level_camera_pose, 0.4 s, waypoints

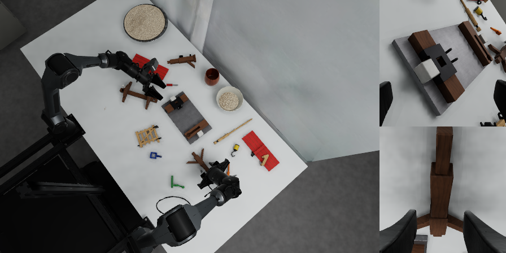R 77 1089 95, -33 86 38, -75 1 -66, 45. L -133 1050 448, 74 50 -45, -6 -61 -79, 100. Camera 1132, 0 97 26, 100 0 0
R519772274467586538425501434045 L467763362574550455494439421100

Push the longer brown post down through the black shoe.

R517779276467587537424499434045
